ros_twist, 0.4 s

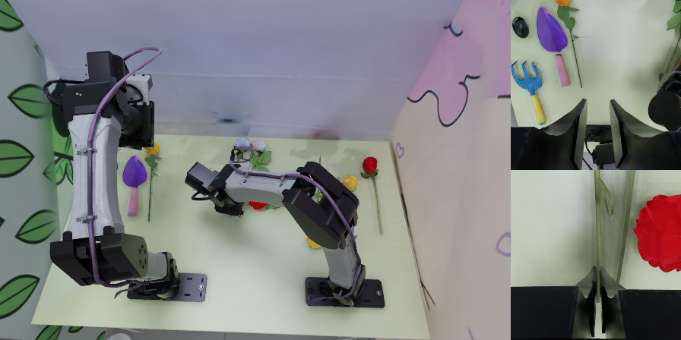R 224 74 17, 44 -8 -90, -18 -98 0, 3. L 268 269 269, 48 0 -88, 0 -100 0, 26. Camera -157 0 870, 52 1 -86, 3 -100 0

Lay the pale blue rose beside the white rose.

right_twist: {linear: {x: -0.001, y: 0.000, z: 0.000}, angular: {x: 0.00, y: 0.00, z: 0.00}}
right_gripper: {position: 0.000}
left_twist: {linear: {x: 0.000, y: 0.000, z: 0.000}, angular: {x: 0.00, y: 0.00, z: 0.00}}
left_gripper: {position: 0.026}
